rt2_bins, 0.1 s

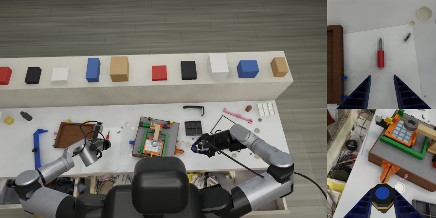R 312 -213 139, -4 74 -67, 96 22 18, 33. L 398 297 61, 49 -8 -87, -16 -99 0, 39. Camera -1 -26 1341, 42 -2 -91, -4 -100 1

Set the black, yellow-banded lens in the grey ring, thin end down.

0 131 142 132 135 129 123 255 128 128 128 128 128 128 157
